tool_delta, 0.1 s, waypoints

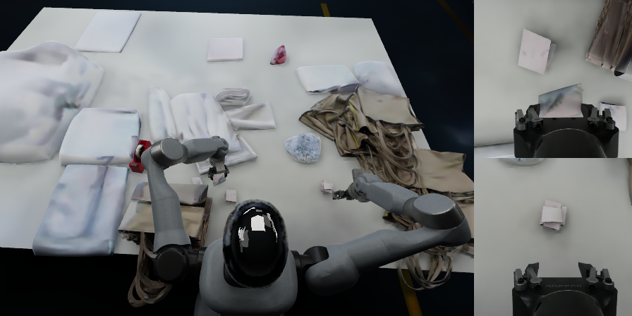R 543 1201 549, 2 97 25, 100 -1 -3, 68. L -81 1272 697, -1 100 0, -97 -1 -25, 68. Camera 1343, 1 84 55, 100 -2 0

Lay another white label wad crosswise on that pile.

R500500499501500499501 L515487504501501506496
